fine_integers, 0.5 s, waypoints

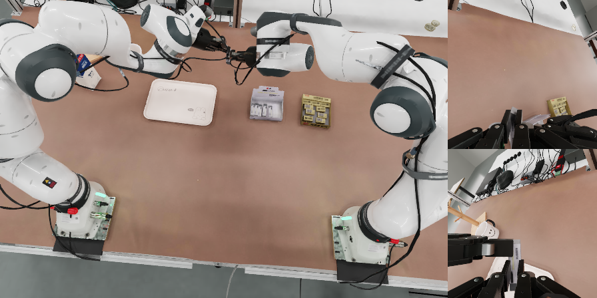R 564 18 235, 46 67 -58, 34 -74 -59, 14. L 589 38 249, 31 -70 -64, -29 -71 64, 10. Camera -210 -8 1085, 41 2 -91, 9 -100 2
56445,1754,23542,-22881,-1888,-7514,1354,58911,3794,24934,23171,-1965,5188,990

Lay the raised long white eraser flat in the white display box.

56574,1401,23314,-22941,-1804,-7490,0,59001,3723,25016,23098,-1958,5179,2766
